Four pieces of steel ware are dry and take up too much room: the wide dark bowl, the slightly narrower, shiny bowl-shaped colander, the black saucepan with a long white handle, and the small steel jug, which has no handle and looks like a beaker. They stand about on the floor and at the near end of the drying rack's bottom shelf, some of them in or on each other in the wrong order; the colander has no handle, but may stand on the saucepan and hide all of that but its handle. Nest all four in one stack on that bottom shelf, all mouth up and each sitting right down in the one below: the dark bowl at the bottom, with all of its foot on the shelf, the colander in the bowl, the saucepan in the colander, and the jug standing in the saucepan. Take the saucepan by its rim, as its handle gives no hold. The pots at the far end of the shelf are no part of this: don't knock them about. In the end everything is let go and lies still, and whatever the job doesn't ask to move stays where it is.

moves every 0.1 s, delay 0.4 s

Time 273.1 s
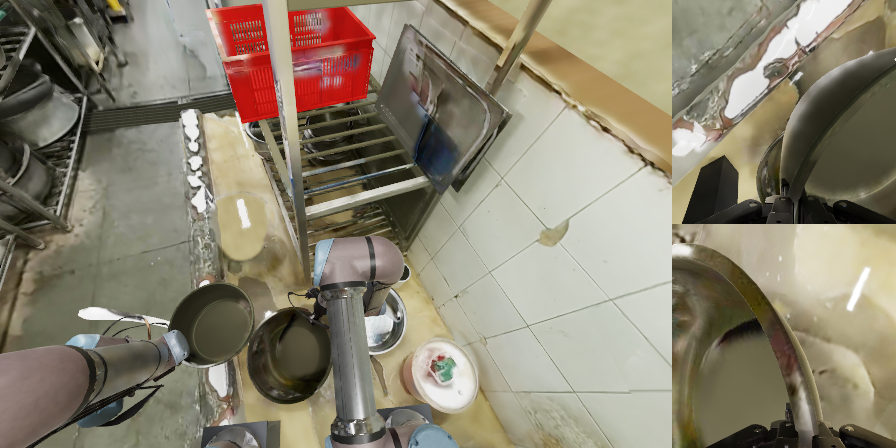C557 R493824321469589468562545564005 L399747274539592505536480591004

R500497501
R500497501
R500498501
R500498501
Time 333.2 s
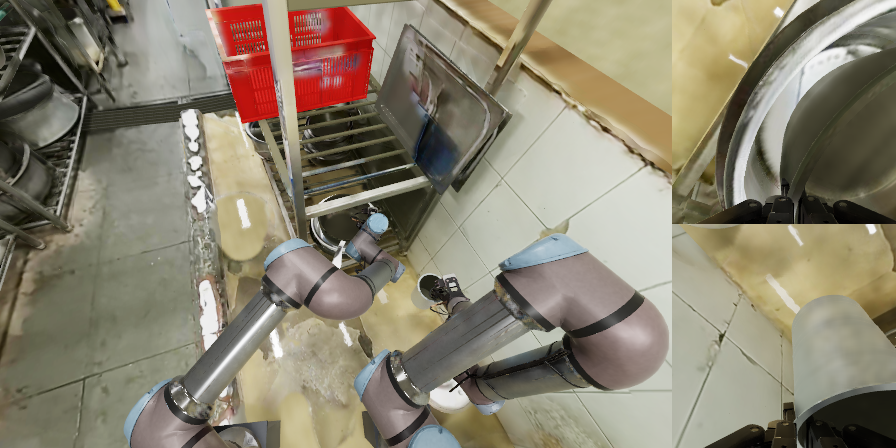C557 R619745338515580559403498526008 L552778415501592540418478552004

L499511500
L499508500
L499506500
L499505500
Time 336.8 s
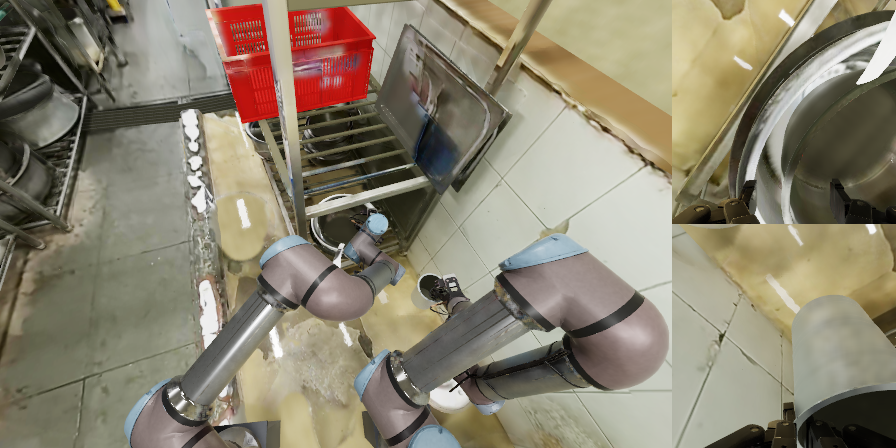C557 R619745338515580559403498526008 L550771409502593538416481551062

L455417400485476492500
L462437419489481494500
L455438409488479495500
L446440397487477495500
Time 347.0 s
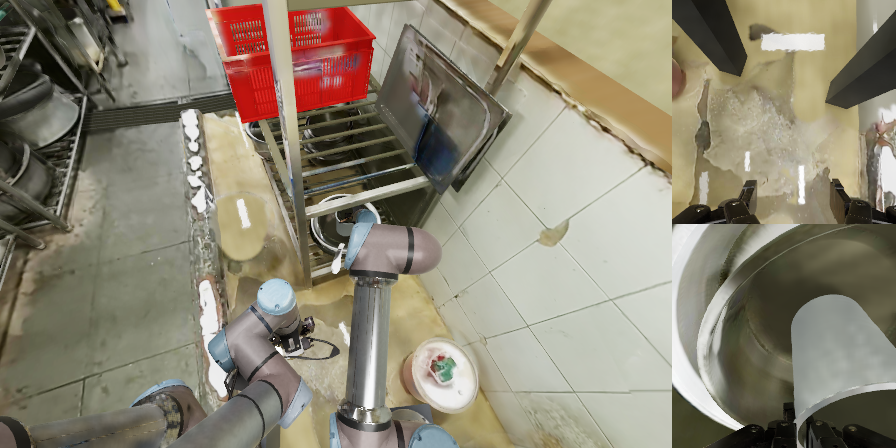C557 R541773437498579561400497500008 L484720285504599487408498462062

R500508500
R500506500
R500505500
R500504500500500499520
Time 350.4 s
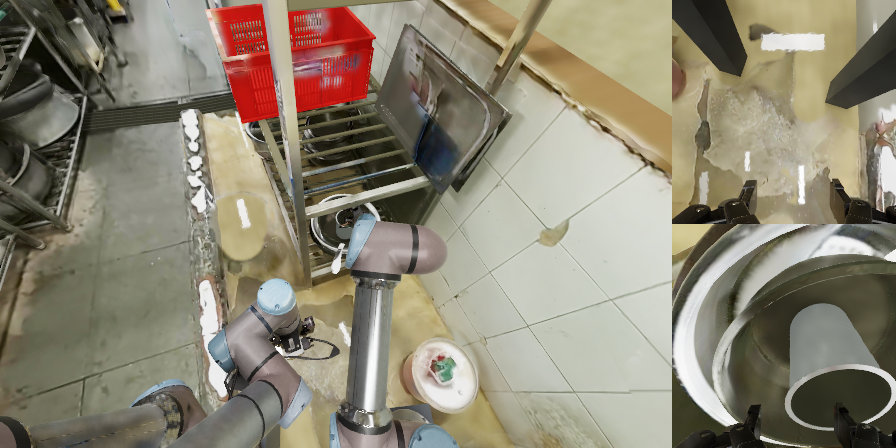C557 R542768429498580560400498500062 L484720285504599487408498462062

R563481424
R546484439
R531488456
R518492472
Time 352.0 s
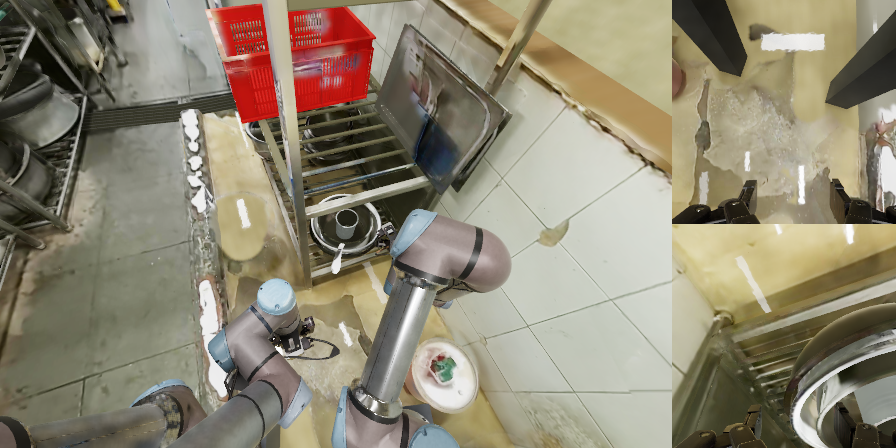C557 R574761397498580560400498500062 L484720285504599487408498462062

hold
hold
hold
hold
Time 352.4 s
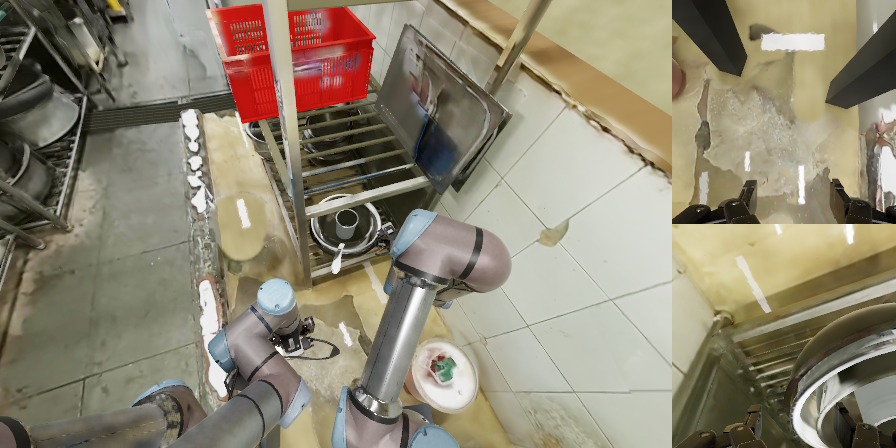C557 R574761397498580560400498500062 L484720285504599487408498462062

hold
hold
hold
hold
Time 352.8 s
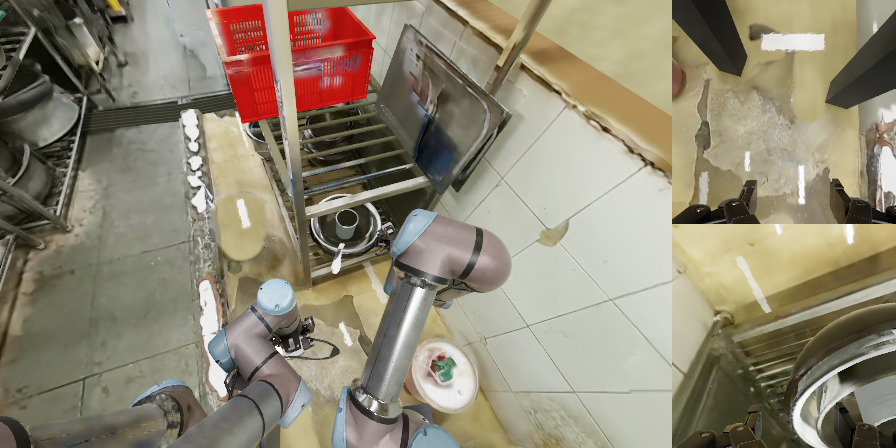C557 R574761397498580560400498500062 L484720285504599487408498462062

done
